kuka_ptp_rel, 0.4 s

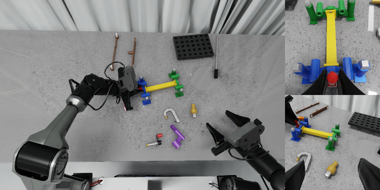R joints -13 32 -29 57 47 -72, 208 -194 161, 80 46 -38, 53 -84 10, 68. L joints -14 98 -65 -59 48 100, 359 68 58, 26 -74 -62, -96 -24 -12, 14. Camera 61 52 740, 37 0 -93, 2 -100 0

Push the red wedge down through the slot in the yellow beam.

R: GRIP(68.8)
L: PTP_REL {A1 1.43, A2 2.91, A3 -3.45, A4 0.89, A5 4.33, A6 -3.80}
L: GRIP(0.0)
